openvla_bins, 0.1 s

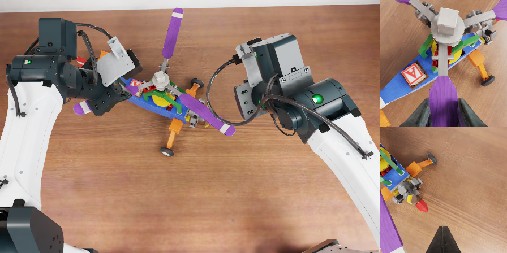R 116 -74 720, -22 -19 96, 92 -37 14, 0. L -142 -78 761, 49 1 87, 53 79 -30, 25. Camera 904, -1 -36 -93

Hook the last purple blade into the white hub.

128 128 128 128 128 128 0 128 128 128 128 128 128 0
